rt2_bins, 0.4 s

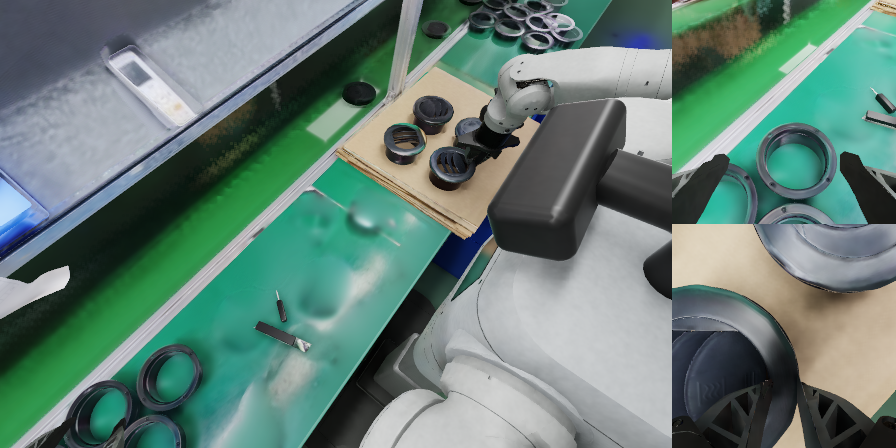R 162 -469 95, 5 -6 -100, -79 -61 0, 18. L 368 451 202, 47 -61 -64, -79 -62 0, 82. Camera 109 197 755, 30 -38 -87, -78 -62 0

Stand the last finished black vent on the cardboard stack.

0 128 129 129 129 127 128 160 128 128 128 128 128 128 0
